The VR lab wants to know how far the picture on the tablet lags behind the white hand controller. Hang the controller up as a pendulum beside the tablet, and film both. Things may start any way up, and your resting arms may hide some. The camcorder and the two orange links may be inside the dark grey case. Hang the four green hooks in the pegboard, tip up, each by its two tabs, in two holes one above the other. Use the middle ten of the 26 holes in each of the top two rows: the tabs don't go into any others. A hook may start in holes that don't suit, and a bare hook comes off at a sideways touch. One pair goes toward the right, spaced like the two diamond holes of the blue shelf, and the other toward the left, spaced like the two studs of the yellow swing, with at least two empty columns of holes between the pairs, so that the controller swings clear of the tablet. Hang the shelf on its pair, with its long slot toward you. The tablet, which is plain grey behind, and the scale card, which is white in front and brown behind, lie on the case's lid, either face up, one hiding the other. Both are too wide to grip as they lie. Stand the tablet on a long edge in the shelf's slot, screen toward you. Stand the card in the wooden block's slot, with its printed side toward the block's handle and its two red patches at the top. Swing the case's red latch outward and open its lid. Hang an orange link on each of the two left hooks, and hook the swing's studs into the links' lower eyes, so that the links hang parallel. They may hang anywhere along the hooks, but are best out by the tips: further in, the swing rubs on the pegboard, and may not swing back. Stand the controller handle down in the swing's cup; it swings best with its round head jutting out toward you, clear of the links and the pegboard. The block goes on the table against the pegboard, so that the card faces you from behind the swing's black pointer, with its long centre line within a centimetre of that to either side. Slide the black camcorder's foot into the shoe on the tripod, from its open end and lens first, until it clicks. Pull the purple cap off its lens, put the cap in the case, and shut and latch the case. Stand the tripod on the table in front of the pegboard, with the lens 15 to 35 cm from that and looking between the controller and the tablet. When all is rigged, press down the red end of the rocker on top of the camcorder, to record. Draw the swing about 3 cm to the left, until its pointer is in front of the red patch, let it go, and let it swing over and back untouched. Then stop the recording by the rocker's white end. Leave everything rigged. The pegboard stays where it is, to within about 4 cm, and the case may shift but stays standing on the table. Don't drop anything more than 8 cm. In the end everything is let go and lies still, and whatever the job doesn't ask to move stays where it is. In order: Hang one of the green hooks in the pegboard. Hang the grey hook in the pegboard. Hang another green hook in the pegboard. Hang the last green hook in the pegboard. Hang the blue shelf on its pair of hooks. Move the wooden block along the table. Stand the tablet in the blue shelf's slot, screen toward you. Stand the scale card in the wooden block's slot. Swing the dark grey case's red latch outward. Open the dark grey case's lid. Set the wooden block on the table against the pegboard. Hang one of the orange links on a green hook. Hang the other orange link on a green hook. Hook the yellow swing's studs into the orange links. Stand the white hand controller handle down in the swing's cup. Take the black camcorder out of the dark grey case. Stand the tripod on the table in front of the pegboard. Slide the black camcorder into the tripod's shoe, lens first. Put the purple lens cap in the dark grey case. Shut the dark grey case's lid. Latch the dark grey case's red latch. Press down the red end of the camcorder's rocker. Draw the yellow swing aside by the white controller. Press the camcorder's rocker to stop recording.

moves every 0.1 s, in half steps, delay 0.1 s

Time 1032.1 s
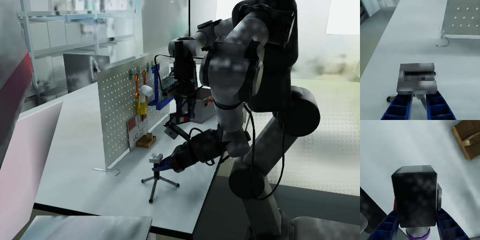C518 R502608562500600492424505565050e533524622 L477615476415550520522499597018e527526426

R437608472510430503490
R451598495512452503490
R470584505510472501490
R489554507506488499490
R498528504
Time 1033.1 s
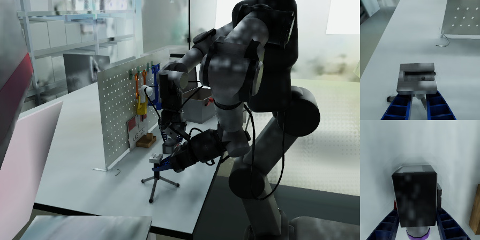C518 R491632559500600500405500530061e529533602 L477615476415550520522499597018e527526426

R500500500
R500500500
R500498500
hold
R498478500
R500458500
R496448500
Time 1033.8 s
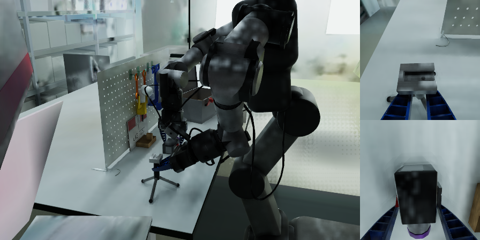C518 R492629559500600500405500530063e529531603 L477615476415550520522499597018e527526426

R498450500
R498468500
R498488500
Re504508504
hold
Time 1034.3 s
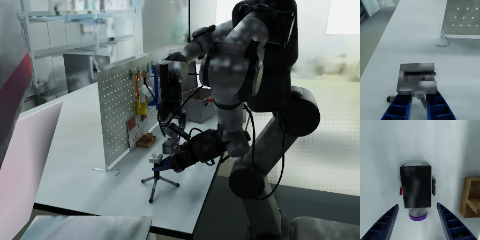C518 R491622559500600500405500530063e528528606 L477615476415550520522499597018e527526426

hold
hold
hold
R497484506495480515480
R491468511491460531480
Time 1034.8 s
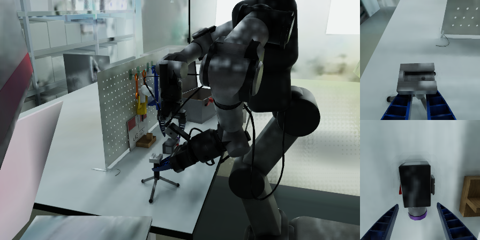C518 R490620560492600497402493521050e531527613 L477615476415550520522499597018e527526426

R494460519490452539488
R496454519488448541500
R501438524483450548500
R503424532478454555500
R522406538471466551500
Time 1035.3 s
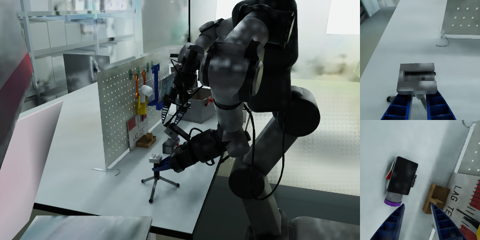C518 R486605564457586474414452485043e545520635 L477615476415550520522499597018e527526426

R533392543465478546500
R539394544452498525500
R547408545442512504500
R538436540440524484500e604450533
R536466536438530466500
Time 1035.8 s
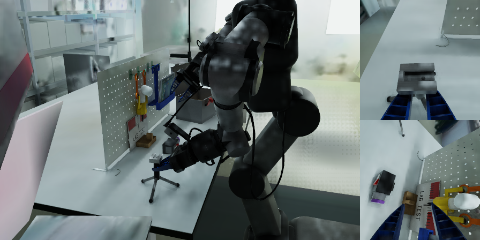C518 R496580572443557441423437513043e573508657 L477615476415550520522499597018e527526426

R527488529439530458500
R525508532445530453500
R525522528449528451500
R527532525451524451500
R541560530463510458500
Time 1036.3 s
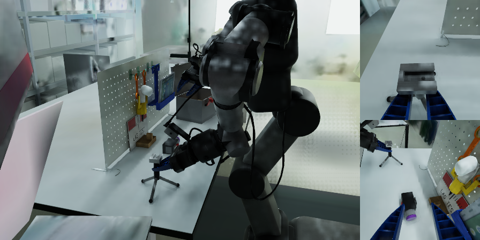C518 R503581577447544428418494556043e577501658 L477615476415550520522499597018e527526426

R556582532472496465500
R562590534496478484500e479544494
R560586532517462506500e493544495
R547564527515466510500
R542552522515472508500
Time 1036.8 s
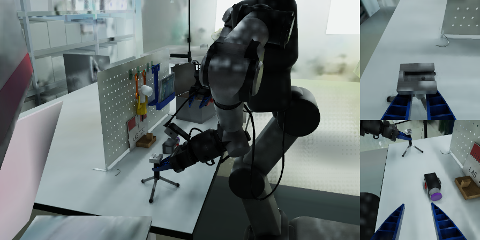C518 R518600584469547417407504537043e571506656 L477615476415550520522499597018e527526426

R526530513509484505500
R506508503e508508501
R498500502e510504503
R496498504
R498500504
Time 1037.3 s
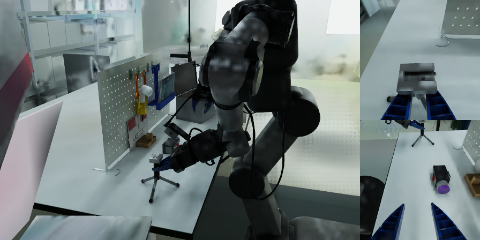C518 R522604585474549417405500530043e570509656 L477615476415550520522499597018e527525426

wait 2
L500474504
L503448506500504500490
L500440520500514504490
L502446534498524504490
L507442550498532504490
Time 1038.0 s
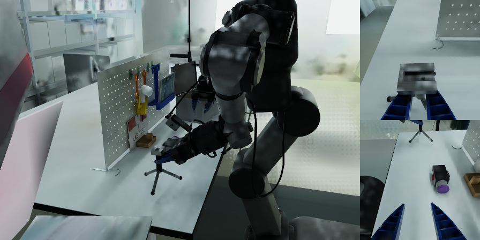C518 R521604585474550417405500530043e570508656 L480607480419552527531499595018e527517424

L506434558498538504490
L507432564498542504490
L507432564499542506490
L507434566498542504490
L507436570498542504490
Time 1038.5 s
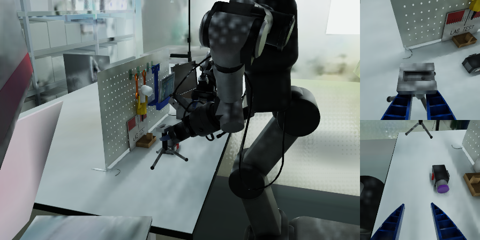C518 R521604585474550417405500530043e570508656 L486591497437553556566500575018e527500422

L506438574499542506490
L508444576499542506490
L510450579501542506490
L513456583501540506490
L517464585500538504490
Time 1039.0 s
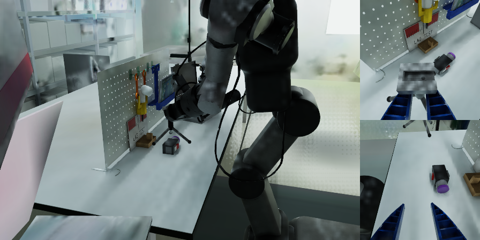C518 R521604585474550417405500530043e570508656 L490582514459555573587500549018e525493423

L521468586502538504490
L523478586502536504490
L523486584503534506490
L525494584504532504490e453542527
L529502583504530504490
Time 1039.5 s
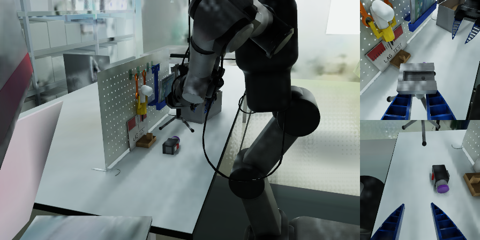C518 R521604585474550417405500530043e570508656 L499580535485554583598500519018e517499428

L529510581504528502490
L530516577502528502490
L530524573502528504490
L532530573502528504490
L529538569502526504490
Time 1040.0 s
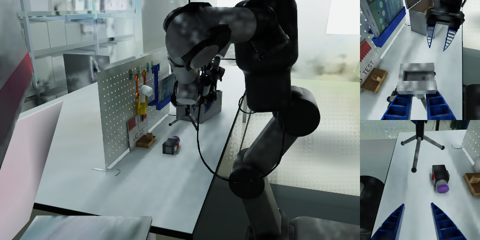C518 R521604585474550417405500530043e570508656 L508587554506553585600498494018e503510442

L527542566504524504490
L524548560504522504490
L522554556504520504490
L517562546504518504490
L512568541504514504490
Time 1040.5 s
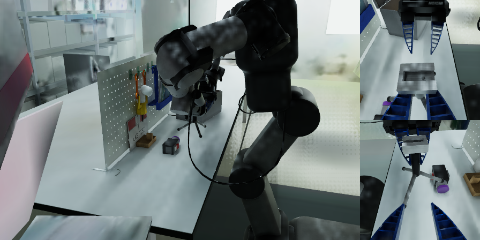C518 R521604585474550417405500530043e570508656 L517603568524551583596499472018e499528456

L505566528504508504490
L500560518504506502490
L495540511
L493518507
L493504507
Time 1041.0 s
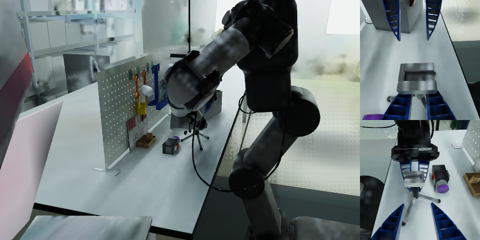C518 R521604585474550417405500530043e570508656 L518615571528550582595499469018e504541460

L492498505
L492498503500498504518
L492498503500498504518
L492498501500500504514
L492498503
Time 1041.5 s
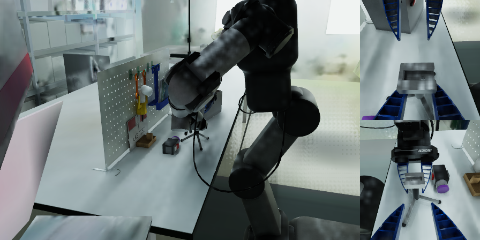C518 R521604585474550417405500530043e570508656 L518615571527550583595499469034e505541459

L492498503
L492498503
L492498503
L486484479
L479470456
L476466444
L480466448
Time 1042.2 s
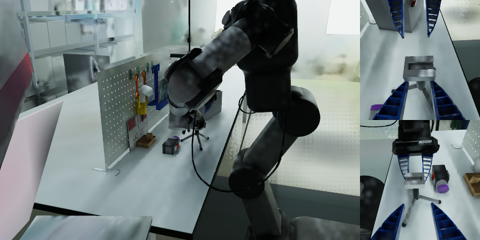C518 R521604585474550417405500530043e570508656 L515609563527550582595500469034e505537454

L487480469
L495494490
hold
hold
hold
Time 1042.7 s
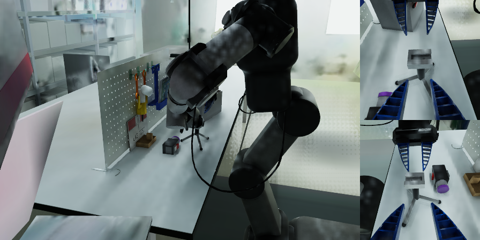C518 R521604585474550417405500530043e570508656 L514608560526550583595501469034e503532452

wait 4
L481508490486510499537
L464518480472518501537
L439524474455520509523
L440528468443520510500
L437524470440516518500
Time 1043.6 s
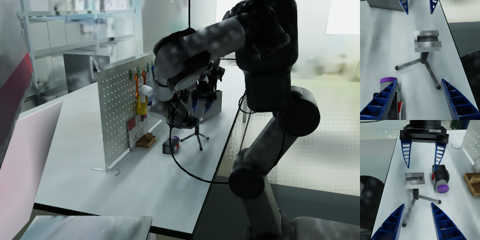C518 R521604585474550417405500530043e570508656 L505613554535572560591490459071e494521463

L441524470440510522500
L447520471444506526500e482446594
L447518473449500528500e494470581
L458514484459494528500
L462514486463494530500
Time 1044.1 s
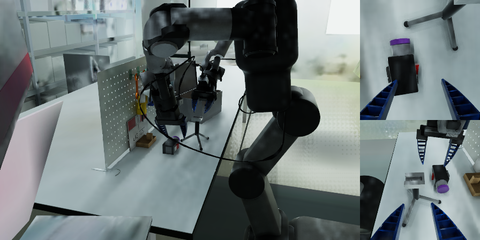C518 R521604585474550417405500530043e570508656 L491619547514598514594491467071e487506488

L468512481469496527500e506500554
L470510485474494525500e505518532
L488506497489494511500
hold
hold
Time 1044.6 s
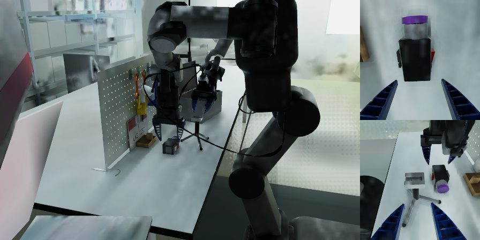C518 R521604585474550417405500530043e570508656 L487621544501600500596499471071e488506498

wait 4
L496522498
L494544499498500502500
L500546498
L502536500e504556483
L500528498e505558473
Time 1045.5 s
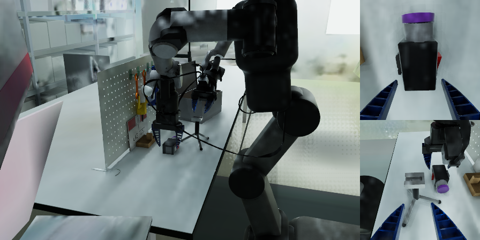C518 R521604585474550417405500530043e570508656 L486629544499600499596500470071e489512499

L506526499
L504514502
L502504502
L500500502500500500460
L500500502500500500460
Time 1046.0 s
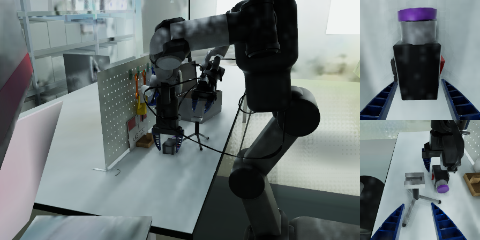C518 R521604585474550417405500530043e570508656 L486632544500600499596500471057e490518496

L502500502500502500460
L502500502500502500460
L502500502500502500460
L502500502500500500460e502508496
Le502508496
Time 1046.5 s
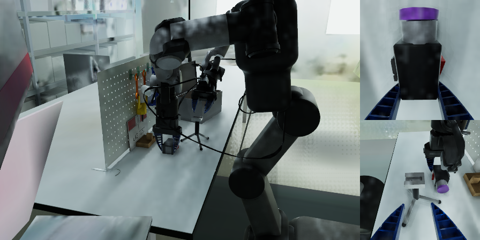C518 R521604585474550417405500530043e570509656 L486632544500600499596500471050e490518496

hold
hold
hold
R496510484 L515474505509492487490
R495520468 L529446511518486476490
R493522456 L538420520527476467490
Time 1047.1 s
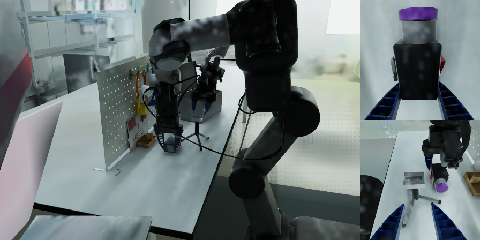C518 R521606582473550418405500531043e570511655 L491625545512599507597490478050e489518487

R493522454e501538492 L551408523532470458490e500494400
R497512468e510528497 L555408524537466454490e511510390
R499500486 L561410526539464450490
L561418526539462448490
L561426524537462446490
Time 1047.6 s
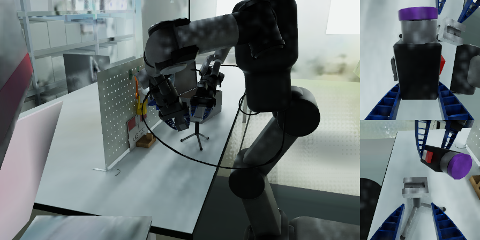C518 R520609577474550417405500531043e569515654 L506601552544576547587451498050e493520464

L565440521534462444490
L565448525534462444490
L565462523530462443490
L565472523526464439490
L569486523522464437490e583592467
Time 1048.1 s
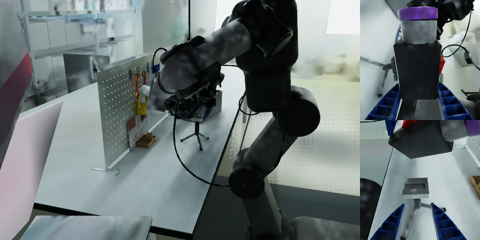C518 R520609577474550417405500530043e570516654 L521591558552536578554416503050e506533451

Re510506501 L569496525520462438490e598596474
Re512506501 L563508524516464440490
L558516520510468447490
L550520517506474457490
L544522516504480463490
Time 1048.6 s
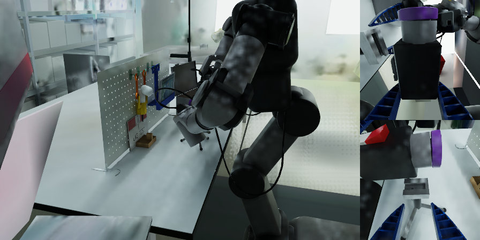C518 R520609577474550417405500530043e571516654 L537593563535504594507400502050e526551446

L523512510502490482490
L508502503
L500496502
L500496502
L500496502
L500496502
L500496502
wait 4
R494510485500502498500 L496504502
R491520469 L492508505
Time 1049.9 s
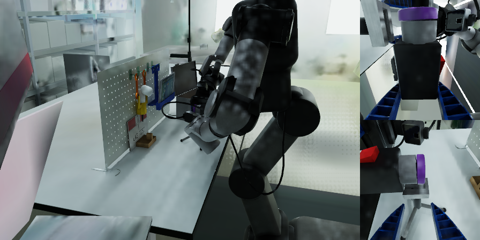C518 R519609577473550418405501531043e570517654 L540595565531501595499400501050e532556447

R492520461 L490508505500500498490
R490522467 L488508505
R491518473 L488506505
R492514479 L490502503
R495508488500500500479 L494500503
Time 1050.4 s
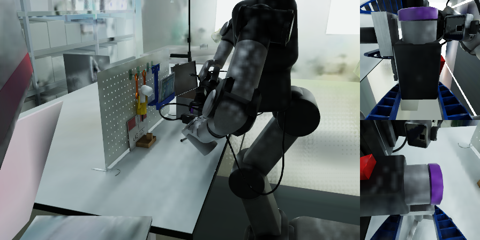C518 R518614568474550417405501531038e567522651 L537597566531501595499400501050e531557449

R498502496500500500479 L498500500
R498500500500500500488
hold
hold
hold
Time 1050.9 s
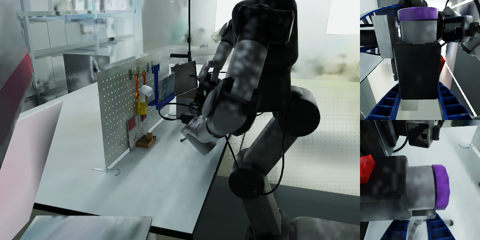C518 R517614568474550417405501531022e567523651 L537596566531500595499400501050e531557450

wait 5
L498502500
L494500501500502498490
L492500501
L494500503502502500490
L494498503
L492498503500502500490
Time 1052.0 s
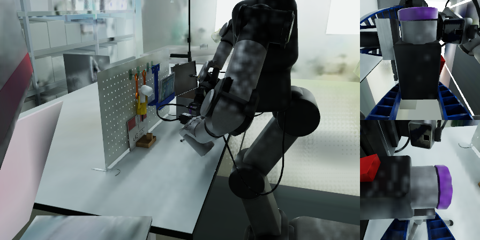C518 R517614568474550417405501531022e567523651 L536597566533499595497400500050e530557451

L492498503
L494500501500504500490
hold
hold
hold
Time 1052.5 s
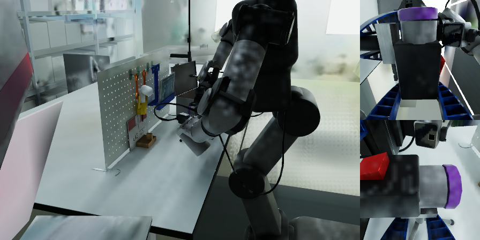C518 R517614568474550417405501531022e567523651 L534596566534500594497400501050e528556452

hold
L494500505
L488500505
L485500506
L483500506
L483500506500498500490
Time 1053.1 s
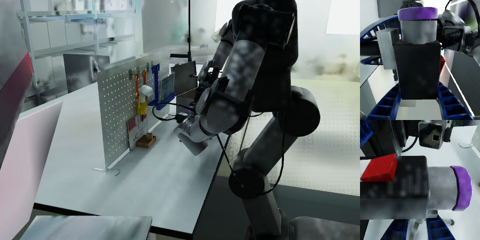C518 R517614568474550417405501531022e567523651 L532596567535499594497400501050e526557453

L485500506
L483500506
L479500506
L481500506500496502490
L482500504
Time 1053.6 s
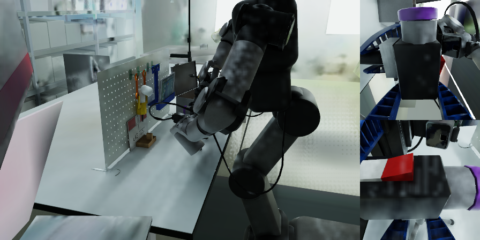C518 R517614568473550418405501531022e567523651 L528596568534499594497400500050e525557455

L486500503
L488500503
L488500503
L488500503
L490498503
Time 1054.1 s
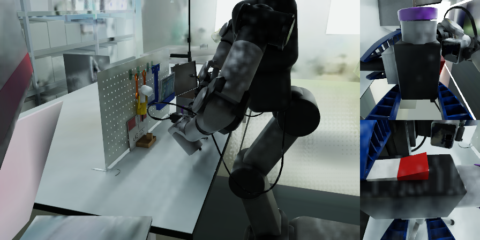C518 R517614568473550418405501531022e567523651 L526597569533499594497400500050e525557456

L494498501
L496500500
L496500500
L496500500
L496500500
L496500500
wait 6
R500500500500500500524
R498500500500500500524 L500500500
R496500502500500500513 L504500500
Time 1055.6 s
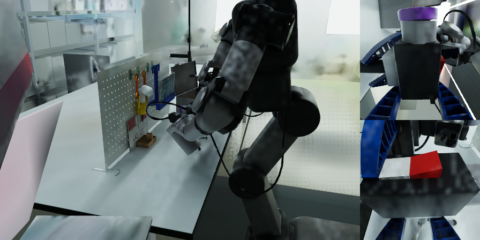C518 R517614568474550417405502531043e567522651 L525597569532500595497400500050e524557456

R496500502 L506500499
R503488528 L506500499
R509474549 L506500499
R506466562505498508514 L506500499
R504464558505494514514 L506500499
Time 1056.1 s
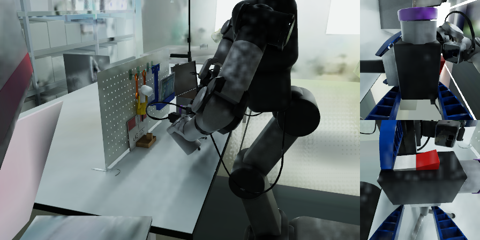C518 R520610575474550417405500530051e570518654 L525597569533500595497400500050e524557456

R494458555511484531507 L506500499
R485452552517476546500 L504500498
R477448547518468558500
R473448545521464564500
R466456536523464566500
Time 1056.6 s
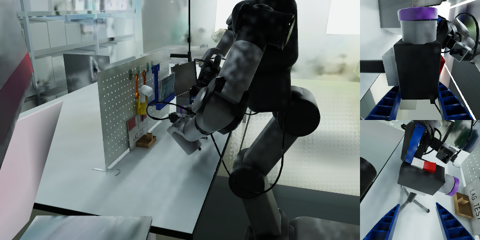C518 R518598586474550417410456502058e576510657 L526596569533499594497400500050e524557456

R465462526523462568500e523500504
R462470506521462566500e514514501
R454478499521464566500
R456486484518468558500
R458492478515472551500
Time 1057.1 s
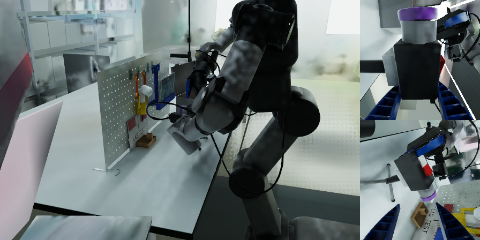C518 R509592586474550418462416461058e578511657 L526596569533499594497400500050e524557456

R463498478514478541500
R466500479512482533500
R479498490506490519500
R486496501503500506500
R491500507
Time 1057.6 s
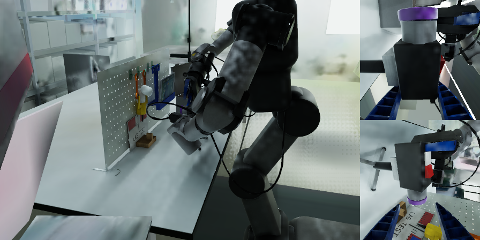C518 R505592582473550418482414453058e576515656 L526596569533499594497400500050e524557456

R494500505e504506500
R494498505
R494496501
R496496500
R496498500
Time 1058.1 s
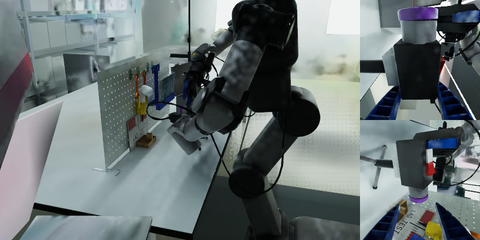C518 R504592582473551418482414452058e576516656 L526596569533499594497400500050e524557456

R494498503
R494498505
R494498505
R494498503
R494498503
R486508485
R480520466
R480520466
R483516476
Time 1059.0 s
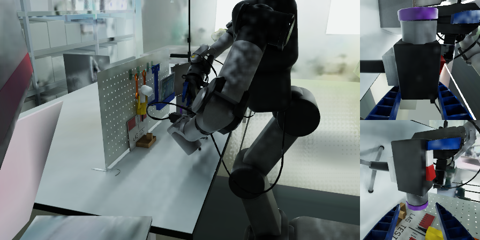C518 R502595576473551418482414452058e573519654 L526596569533499594497400500050e524557456

R484514484
R486512483
R489506493
R492502501
R492500505500500502460
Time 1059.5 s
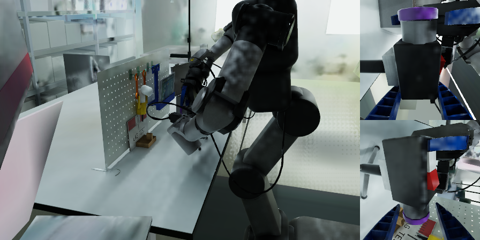C518 R501597573473551418482414453058e571521653 L526596569533499594497400500050e524557456

R492500505500500502460
R492500505500502500460
R492498505500502500462
R492498505500502500462
R492498505500502502462
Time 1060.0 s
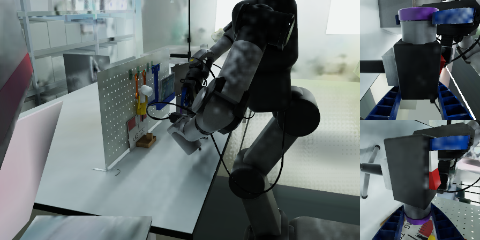C518 R501598573473550418483414453039e571522653 L526596569533499594497400500050e524557456

R492498505
R492498505
R492498505
R492498505
R492498505
R494498505
R494500503
R494500503
R494500505
R494498505
R494498505
R494498503
R494498503
R494498503
R494498503
R492500505
R488500505
R485500506
R488500505
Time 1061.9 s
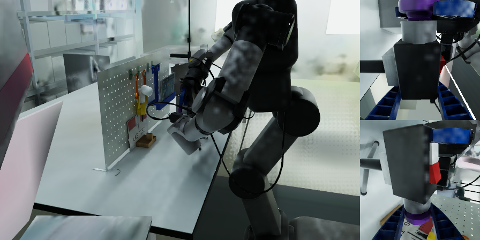C518 R499598574472551418483414452039e570522652 L526596569533499594497400500050e524557456

R482500504
R475500507
R482500504
hold
R506500497
